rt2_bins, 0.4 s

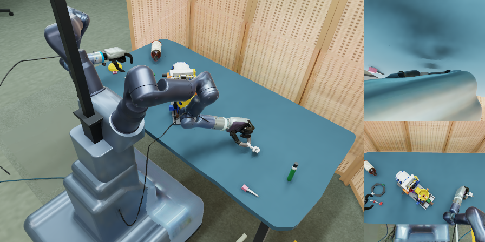R 422 -369 39, -11 -69 -72, 99 -1 -15, 13, tips -9 95 113, -27 108 145, -30 77 98, -43 78 81, -58 81 72. L 343 370 128, 37 -46 -81, 93 13 35, 55, tips -2 84 128, 14 127 150, 17 78 90, 32 83 76, 51 85 69. Camera -399 -758 994, 52 50 -69, 70 -71 1

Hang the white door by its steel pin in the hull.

0 129 160 167 175 114 97 255 128 128 128 128 128 128 128 128 128 128 128 128 128 128 128 128 128 128 128 128 128 94 128 128 128 128 128 128 128 128 128 128 128 128 128 128 128
